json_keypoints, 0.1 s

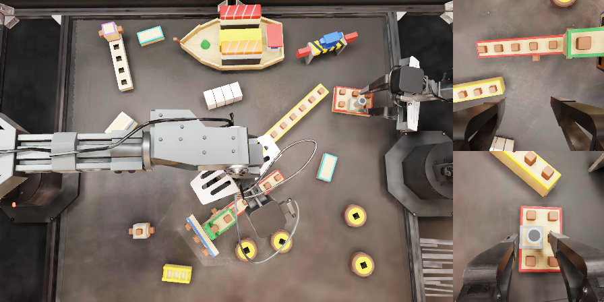R 166 -311 60, 11 63 -77, 99 -9 7, 34. L -3 -3 148, -12 -6 -99, -52 86 1, 51. Camera -29 15 697, 13 0 -99, -1 -100 0
{"right": {"points": [153.3, -387.1, 151.8, 139.2, -308.7, 58.0, 193.0, -313.3, 61.7]}, "left": {"points": [10.5, 4.2, 266.8, -21.9, 27.1, 148.1, 15.0, -33.8, 147.6]}}

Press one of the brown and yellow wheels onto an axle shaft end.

{"right": {"points": [152.5, -390.7, 157.9, 137.8, -312.2, 64.2, 192.6, -316.9, 67.9]}, "left": {"points": [5.4, 5.8, 266.8, -29.6, 21.8, 147.6, 18.3, -32.0, 148.1]}}
